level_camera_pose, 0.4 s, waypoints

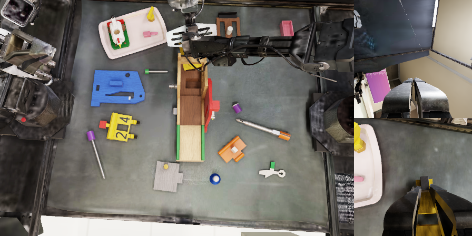R 33 811 508, -8 72 69, 99 -4 15, 9. L -194 377 201, 86 -48 -16, -48 -88 6, 0. Camera 863, 0 97 25, 100 0 0
R508703377492572569599496515009 L452594300586452484452412506000

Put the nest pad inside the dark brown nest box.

R507700377491571570599500513006
